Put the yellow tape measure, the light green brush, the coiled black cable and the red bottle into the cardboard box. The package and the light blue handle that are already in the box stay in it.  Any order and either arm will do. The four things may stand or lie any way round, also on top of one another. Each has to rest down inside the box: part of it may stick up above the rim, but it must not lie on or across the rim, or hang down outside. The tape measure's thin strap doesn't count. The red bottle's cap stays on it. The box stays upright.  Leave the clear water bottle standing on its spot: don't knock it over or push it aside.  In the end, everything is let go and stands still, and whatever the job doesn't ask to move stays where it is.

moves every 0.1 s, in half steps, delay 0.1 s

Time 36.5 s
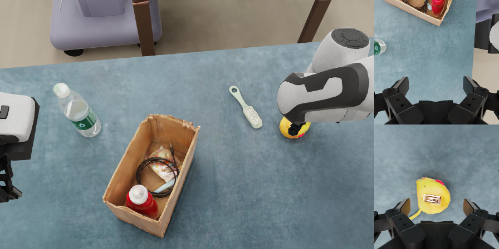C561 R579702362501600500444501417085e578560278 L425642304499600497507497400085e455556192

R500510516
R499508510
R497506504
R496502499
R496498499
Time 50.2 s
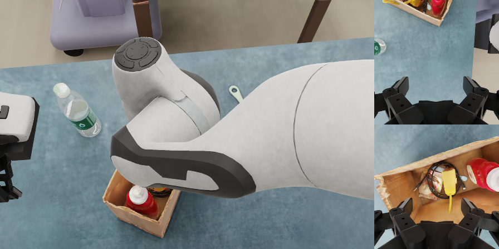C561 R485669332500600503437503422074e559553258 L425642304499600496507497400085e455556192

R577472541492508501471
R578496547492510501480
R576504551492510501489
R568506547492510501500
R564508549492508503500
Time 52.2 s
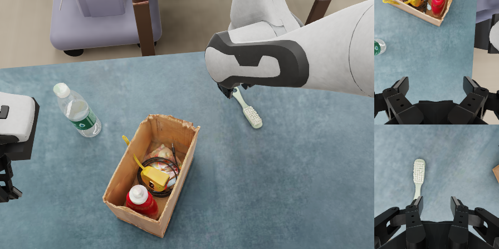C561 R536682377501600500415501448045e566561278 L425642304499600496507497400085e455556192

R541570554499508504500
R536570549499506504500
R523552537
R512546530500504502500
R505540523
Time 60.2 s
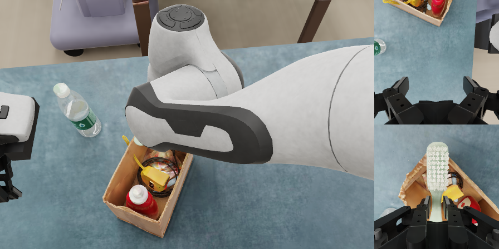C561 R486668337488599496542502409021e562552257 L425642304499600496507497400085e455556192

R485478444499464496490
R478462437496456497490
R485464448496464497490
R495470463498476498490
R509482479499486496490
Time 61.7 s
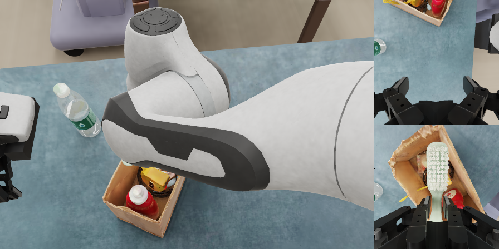C561 R482663327490599492561500421021e562551252 L425642304499600496507497400085e455556192

hold
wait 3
R497530504
R497560504
R495584505
R493602507
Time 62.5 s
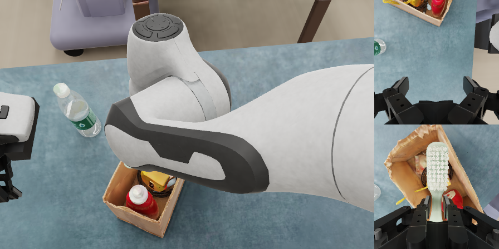C561 R483667326490599493561500421021e561552254 L425642304499600496507497400085e455556192

R491610509
R489604509
R487580508
R487568508
R488558511
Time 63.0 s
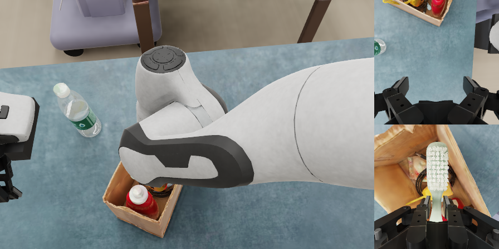C561 R483683326490599492562499421021e559555263 L425642304499600496507497400085e455556192

R488552511
R491550509
R491546509
R491542507
R491538507
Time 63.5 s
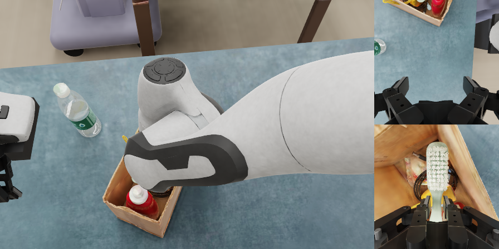C561 R483690326490599492562500421021e558557268 L425642304499600496507497400085e455556192

R491536507
R491534507
R491532507
R491528507
R491522507
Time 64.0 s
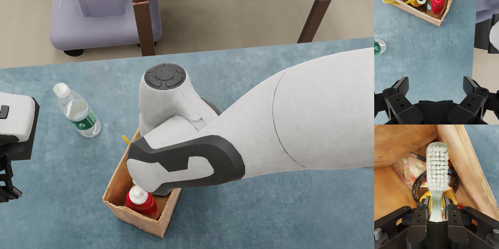C561 R483693326490599492562500421021e557558270 L425642304499600496507497400085e455556192

R493518507502502498514
R493516507502502498509
R493514509502502498509
R491514507
R491514507
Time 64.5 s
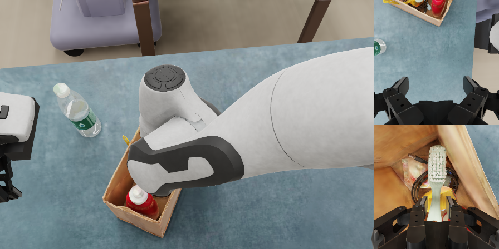C561 R483694327491599492561500421030e557558270 L425642304499600496507497400085e455556192

R491510505
R493506507
R495502507
R497498506
R498498502
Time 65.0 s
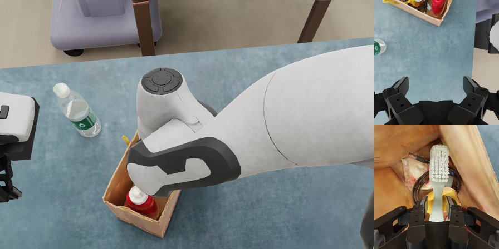C561 R482695327491599493561500421030e556559271 L425642304499600496507497400085e455556192

hold
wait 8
R502460498502500498500
R504422497505500495500
R504384497505500493500
R507358495507500491500
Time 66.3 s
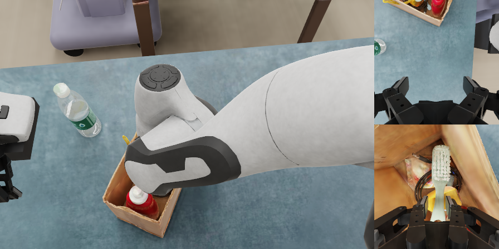C561 R482690328492599494561500421030e557557268 L425642304499600496507497400085e455556192

R507350493507500491500
R508352489507502491500
R508358487505502491540
R506362485505502493540
R504404486503502494540
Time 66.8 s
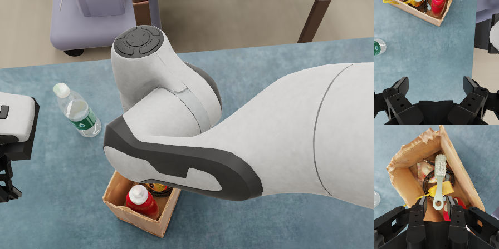C561 R482663329499600500562501421041e561552254 L425642304499600496507497400085e455556192

R502444486500502498540
R502480486496502499535
R502498486494502501527
R502502488494502501519
R499502490496502501510
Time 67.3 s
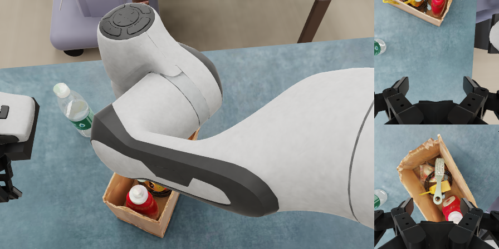C561 R483656328501600502561501421084e562550249 L425642304499600496507497400085e455556192

R499502492
R499500494
R499500496
hold
hold
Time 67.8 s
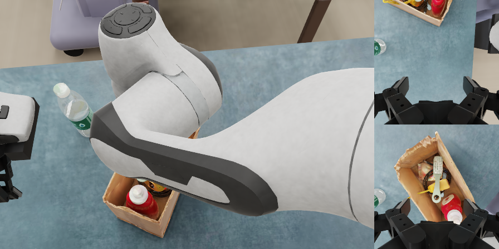C561 R482656327500600500561500420085e562550249 L425642304499600496507497400085e455556192

hold
hold
hold
hold
hold
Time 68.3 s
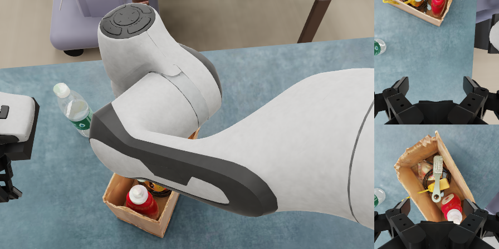C561 R482656327500600500561500420085e562550248 L425642304499600496507497400085e455556192

hold
hold
hold
hold
hold
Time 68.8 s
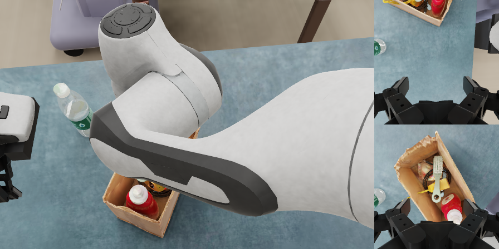C561 R482656327500600500561500420085e562550249 L425642304499600496507497400085e455556192

hold
hold
hold
hold
hold
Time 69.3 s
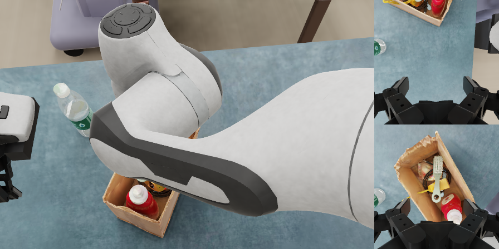C561 R482656327500600500561500421085e562550249 L425642304499600496507497400085e455556192

done
